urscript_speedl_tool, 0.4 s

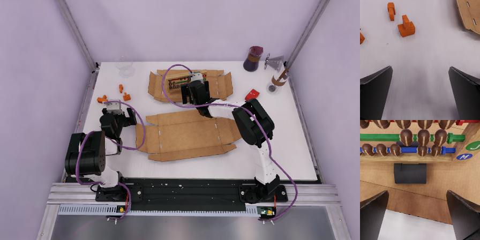R 51 911 672, -17 46 87, 98 -2 20, 85. L -289 894 553, 7 21 97, 99 -9 -5, 85. Camera 966, -2 87 49, 100 2 0

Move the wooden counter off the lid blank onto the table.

speedl(in_tool([0.001, 0.001, 0.000, 0.00, 0.00, 0.00]), a=5) # right
rq_move(0) # right
speedl(in_tool([0.000, 0.000, 0.000, 0.00, 0.00, 0.00]), a=5) # left
rq_move(0) # left
